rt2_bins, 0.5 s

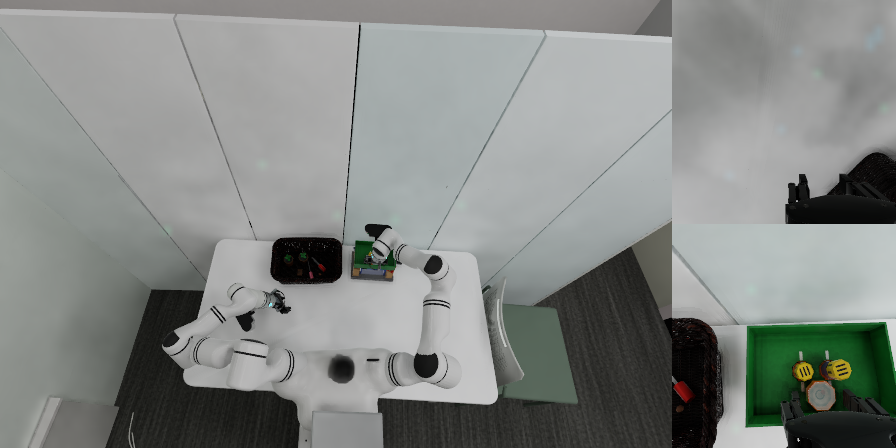R 460 -138 133, 25 -2 -97, -4 -100 1, 51. L 276 218 118, 23 -29 -93, 80 61 1, 36. Camera -141 22 1462, 50 1 -86, 3 -100 1

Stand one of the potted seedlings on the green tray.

0 116 96 174 128 129 130 43 167 118 168 129 108 186 26
